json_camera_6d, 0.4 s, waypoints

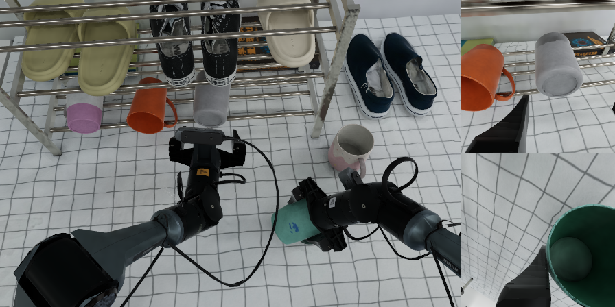R 149 132 788, -34 27 90, 45 89 -10, 79. L -44 -39 815, 4 -64 77, 100 7 0, 99. Camera 837, -1 -47 -88
{"right": {"position": [0.149, 0.132, 0.788], "rotation": [0.826, -0.374, 0.422, 0.452, 0.887, -0.099], "gripper": 0.079}, "left": {"position": [-0.044, -0.039, 0.815], "rotation": [0.054, -0.766, -0.640, 0.998, 0.070, 0.000], "gripper": 0.099}}

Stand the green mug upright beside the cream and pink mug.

{"right": {"position": [0.152, 0.057, 0.810], "rotation": [0.426, -0.905, 0.001, 0.897, 0.422, 0.132], "gripper": 0.039}, "left": {"position": [-0.044, -0.039, 0.815], "rotation": [0.054, -0.766, -0.640, 0.998, 0.070, 0.000], "gripper": 0.100}}
